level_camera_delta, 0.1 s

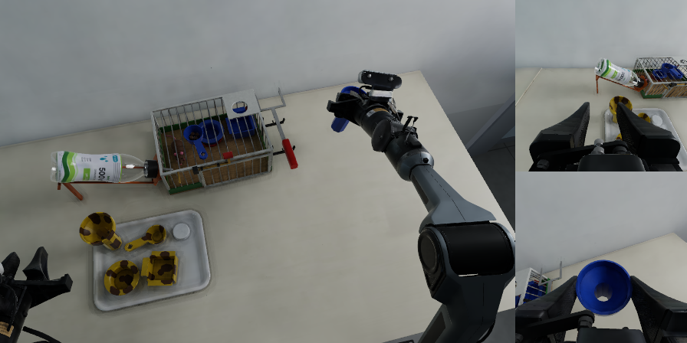R 226 674 547, -9 54 84, 98 19 -2, 71. L -380 603 159, -19 46 87, 98 2 20, 40. Camera 864, 0 88 47, 100 0 0

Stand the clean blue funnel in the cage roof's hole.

R461488509498490499486 L500500500500500500501
